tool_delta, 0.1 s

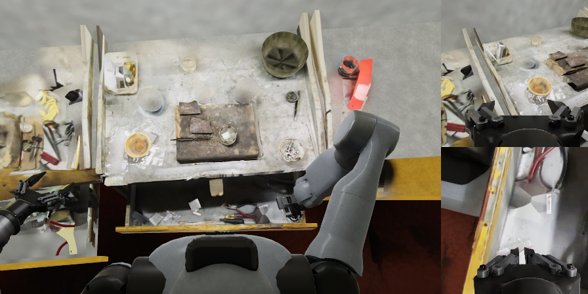R 272 1345 210, -7 100 -6, -27 4 96, 10. L -455 916 238, 29 60 75, 94 -2 -35, 90. Camera 1150, 0 94 34, 100 0 0

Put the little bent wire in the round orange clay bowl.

R501499492500500500490
